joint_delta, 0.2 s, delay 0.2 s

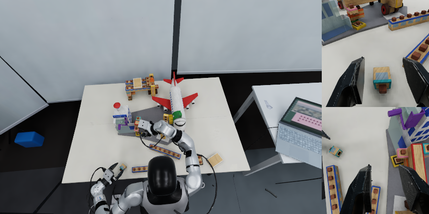R joints -99 -20 34 15 46 80 33, 322 101 223, 19 68 -71, 96 -27 -1, 36. L joints 34 50 19 8 -47 -31 -63, 167 261 80, 71 -66 -25, -69 -72 -8, 50. Camera -83 6 1153, 52 -3 -85, -9 -100 -2

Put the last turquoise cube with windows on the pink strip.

R500500500500500500500501 L471498486569477508448501
